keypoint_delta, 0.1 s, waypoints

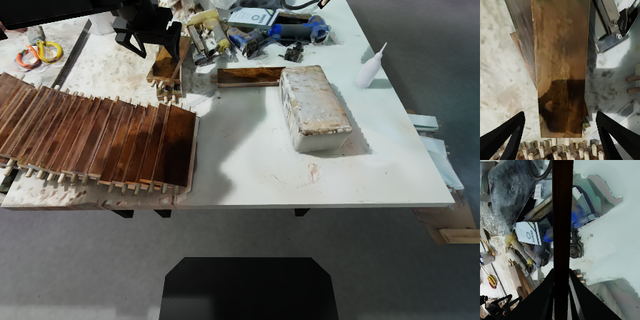R 229 188 558, -36 84 41, 74 52 -43, 14. L -186 306 458, 3 98 19, 99 0 -17, 78. Base. Camera 382, 0 87 50, 100 0 0

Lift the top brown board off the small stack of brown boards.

R550514508489486505466476519 L499508501505500495497500498 B500500500
